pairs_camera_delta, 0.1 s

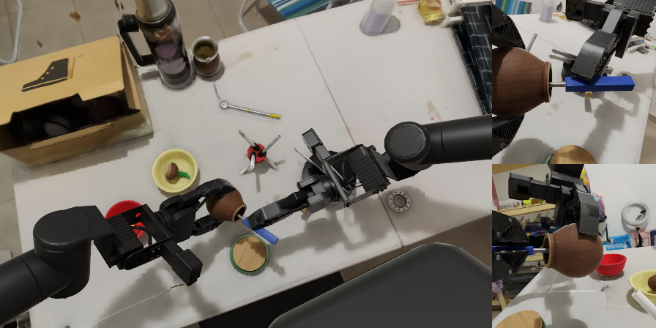R 21 120 691, -89 44 10, 26 33 91, 12. L -40 80 733, 72 -22 66, -24 81 54, 80. Camera 862, 0 -31 -95

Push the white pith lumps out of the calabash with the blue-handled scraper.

R: position x=+2 y=-1 z=+1 rotation rx=-0.1 ry=+0.1 rz=+0.1 grip=-12 | L: position x=+0 y=-1 z=-1 rotation rx=+0.1 ry=+0.0 rz=+0.0 grip=-41
